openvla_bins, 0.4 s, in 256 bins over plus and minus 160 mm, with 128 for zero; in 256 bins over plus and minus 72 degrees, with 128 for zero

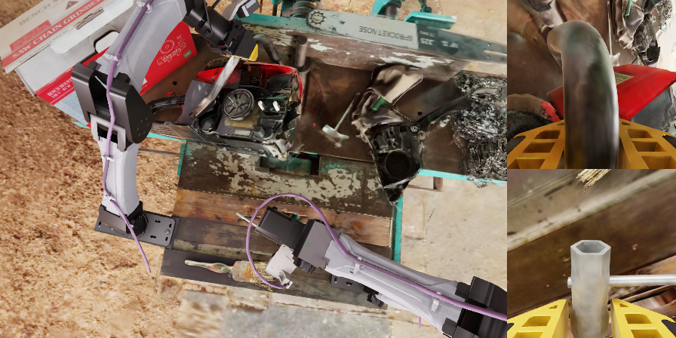R 96 170 748, -4 17 98, -86 -50 5, 24. L -9 -262 691, 72 33 61, 53 31 -79, 21. Camera 808, 0 -20 -98

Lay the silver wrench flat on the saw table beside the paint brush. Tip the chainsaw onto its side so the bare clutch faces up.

132 132 135 127 130 127 0 128 128 128 128 128 128 0
